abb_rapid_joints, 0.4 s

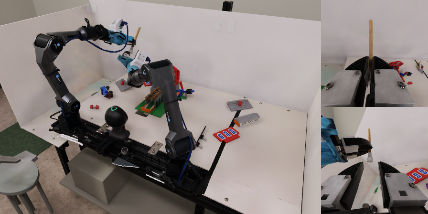R joints 58 119 -75 29 -49 14, 384 191 372, 78 61 10, 54 -60 -59, 39. L joints -4 80 -66 -29 18 19, 455 231 417, 88 -19 -43, -10 -97 22, 9. Camera -543 -509 840, 71 40 -57, 49 -87 0
T_ROB_R: MoveAbsJ [58.1,119.0,-75.4,28.9,-48.7,14.2], vmax, fine, tool0;
T_ROB_R: g_MoveTo 39.3;
T_ROB_L: MoveAbsJ [-3.9,80.4,-66.1,-29.4,18.4,18.8], vmax, fine, tool0;
T_ROB_L: g_MoveTo 8.6;

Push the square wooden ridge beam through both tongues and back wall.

T_ROB_R: MoveAbsJ [58.3,119.5,-76.1,28.2,-49.1,14.8], vmax, fine, tool0;
T_ROB_R: g_MoveTo 38.3;
T_ROB_L: g_MoveTo 0.0;
